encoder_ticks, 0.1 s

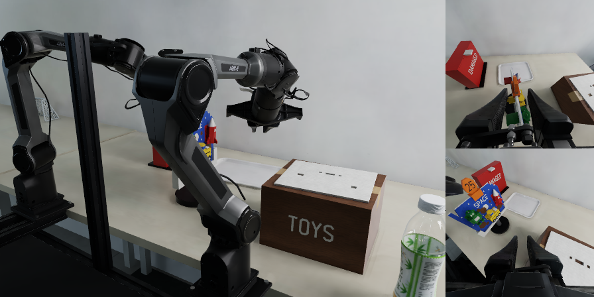R joints -7 58 -44 41 53 -58, 260 -217 263, 60 45 -66, 57 -82 -5, 21. L joints -69 90 -75 54 62 -84, 271 5 300, 82 -9 -56, -11 -99 1, 41. Camera -507 -614 491, 79 52 -31, 55 -84 0
1965,2710,1542,2513,2646,1388,21,1260,3077,1196,2667,2757,1094,41

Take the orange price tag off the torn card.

1910,2686,1592,2612,2620,1258,21,1257,3083,1187,2675,2768,1088,40
